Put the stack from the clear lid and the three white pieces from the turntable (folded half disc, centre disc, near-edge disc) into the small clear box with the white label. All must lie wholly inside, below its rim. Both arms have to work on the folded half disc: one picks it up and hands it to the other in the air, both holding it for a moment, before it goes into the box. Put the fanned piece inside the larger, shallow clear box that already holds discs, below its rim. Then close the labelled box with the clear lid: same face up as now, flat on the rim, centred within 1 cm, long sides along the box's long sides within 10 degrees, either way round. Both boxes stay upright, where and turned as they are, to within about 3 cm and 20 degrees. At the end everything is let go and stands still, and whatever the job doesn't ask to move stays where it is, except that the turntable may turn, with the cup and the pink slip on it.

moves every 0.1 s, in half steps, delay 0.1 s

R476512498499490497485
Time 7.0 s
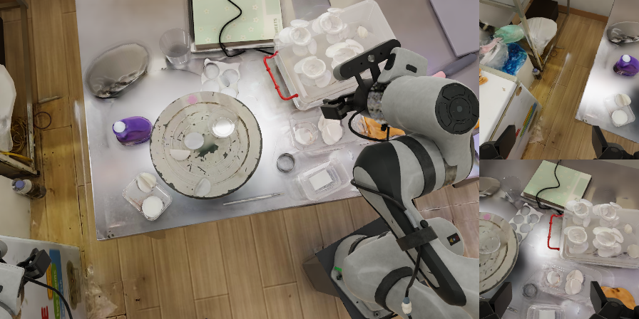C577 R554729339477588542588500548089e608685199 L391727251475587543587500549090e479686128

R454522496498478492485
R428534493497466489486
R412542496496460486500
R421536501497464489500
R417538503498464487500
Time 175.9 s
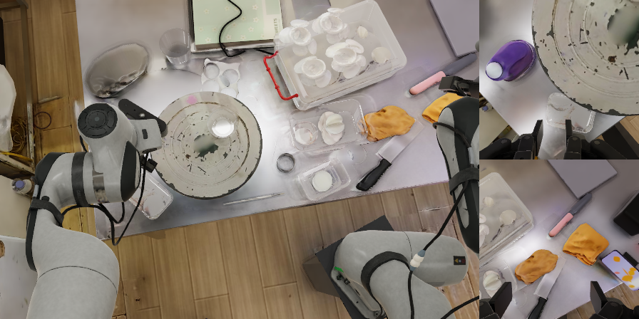C577 R625741344510594533596500471089e587674206 L434779314499600503585503447030e446662204

L430518462498502492500
L443544467497502494500
L456568472497506494500
L460590477497508494500
L469604482499508495500
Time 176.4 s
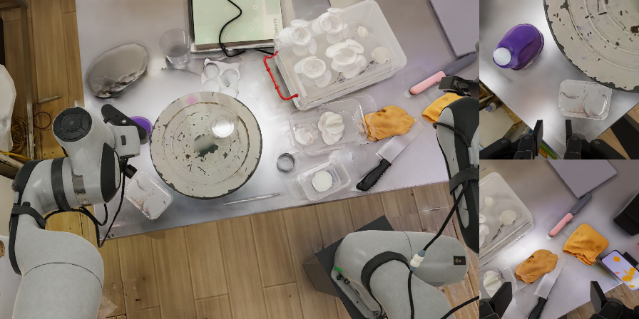C577 R625741344510594533596500471089e587674206 L423784311500600501581501441030e443662206

L478610483498508496500
L485610482499508497500
L486582480
L486574480500502500500
L487564479
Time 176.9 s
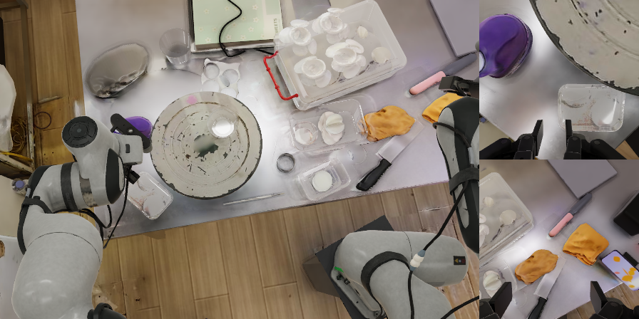C577 R625741344510594533596500471089e587674206 L422801312502600499577498436030e439667216

L487558479500500500500
L489554480
L487540479
L486534480
L486528480
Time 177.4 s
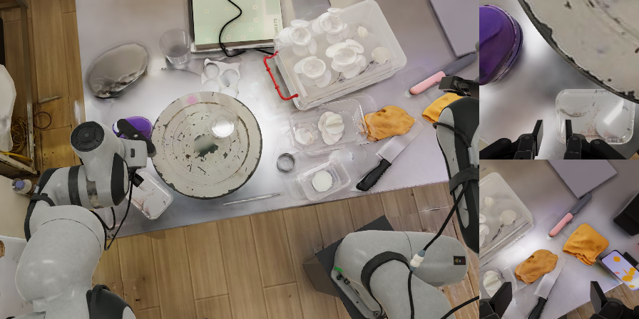C577 R625741344510594533596500471089e587674206 L423812312502600498575497434030e436670222

L483526481
L484524479
L484524479
L483524481
L483524481501494503500
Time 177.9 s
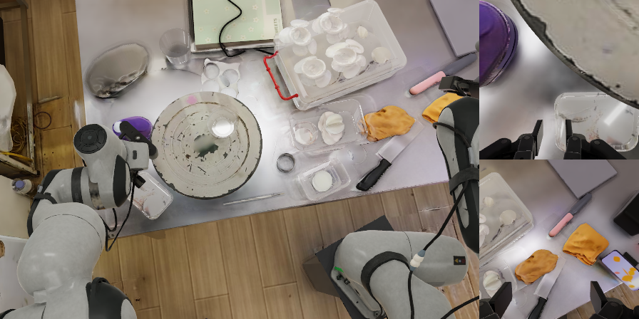C577 R625741344510594533596500471089e587674206 L423816312503600499574497433030e436672225

L483520481501494503500
L483514481501494503500
L483508481501494503500
L480504482501492503500
L480504482501492503500
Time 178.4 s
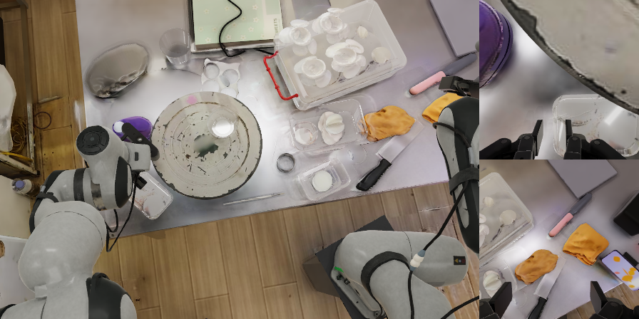C577 R625741344510594533596500471089e587674206 L424818312503600498574497433030e435673226

L480504482501492503500
L480504482501492503500
L480504482501492503500
L480504482501492503500
L482502483501492503500
L491502483
L498500487
L503496490
